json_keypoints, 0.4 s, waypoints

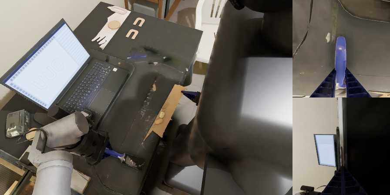R 86 -213 4, 99 -13 -4, -4 1 -100, 3. L 307 180 16, -22 -2 -97, 8 -100 0, 19. Camera 132 204 698, 15 -42 -90, -94 -35 0
{"right": {"points": [-33.0, -197.6, 9.1, 86.3, -213.4, 15.2, 85.4, -213.3, -7.4]}, "left": {"points": [333.4, 183.1, 132.5, 308.3, 160.8, 15.7, 305.0, 199.8, 15.5]}}

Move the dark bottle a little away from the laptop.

{"right": {"points": [-33.9, -198.6, 8.6, 86.3, -214.4, 34.7, 83.6, -214.1, -27.7]}, "left": {"points": [333.4, 183.1, 132.6, 309.6, 147.2, 15.8, 304.0, 213.4, 15.5]}}
